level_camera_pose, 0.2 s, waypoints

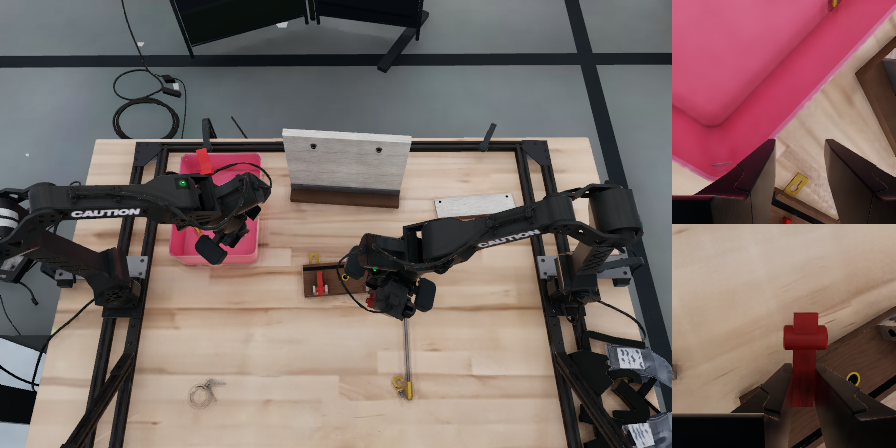R 73 974 296, -38 92 -7, -88 -33 34, 11. L -181 930 425, 27 91 30, 59 -41 70, 25. Camera 1041, -1 91 41, 100 1 0
R518744324462592493412467534011 L455733356527591530559459570025

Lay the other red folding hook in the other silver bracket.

R518743325466594495409469529000 L453733359524594526553465577024
